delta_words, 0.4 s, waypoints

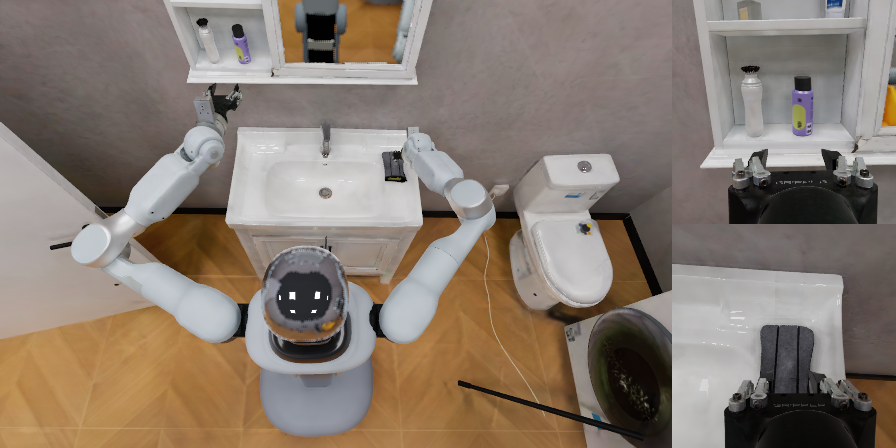R 292 1203 922, -3 87 50, 100 0 6, 41. L -319 788 878, 0 21 98, 100 0 0, 65. Camera 1269, 2 89 45, 100 -2 0

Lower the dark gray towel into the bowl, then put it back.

done
